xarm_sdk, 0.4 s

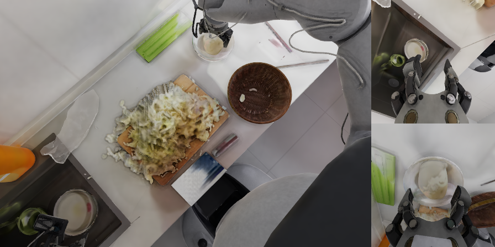R 522 -386 270, 6 -15 -99, -91 -41 0, 101. L 339 384 331, 24 -35 -91, -82 -57 1, 54. Camera 247 28 1064, 14 -14 -98, -69 -72 0
right.set_servo_cartesian([521.9, -385.5, 269.9, 179.7, -9.2, -66.0])
right.set_gripper_position(711)
left.set_servo_cartesian([339.1, 384.3, 331.5, 179.7, -24.9, -55.0])
left.set_gripper_position(380)

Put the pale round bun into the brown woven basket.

right.set_servo_cartesian([524.0, -386.8, 261.4, 179.6, -9.4, -64.6])
right.set_gripper_position(713)
left.set_servo_cartesian([339.0, 384.1, 331.6, 179.7, -24.8, -54.9])
left.set_gripper_position(384)
